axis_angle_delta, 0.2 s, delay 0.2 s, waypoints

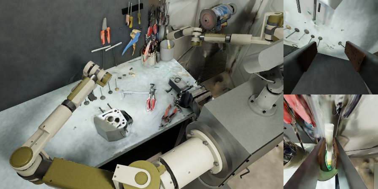R 848 -338 181, 80 3 -60, 4 -100 0, 15. L 575 376 235, 33 16 -93, -43 90 0, 59. Camera -121 442 1069, 54 -31 -78, -50 -86 0

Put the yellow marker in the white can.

right position: -0.3 -0.1 -4.2; rotation: 0.35 0.61 0.71 0.6; gripper: 1.0
left position: -0.1 0.0 -0.1; rotation: 0.39 0.54 0.75 0.2; gripper: 6.0
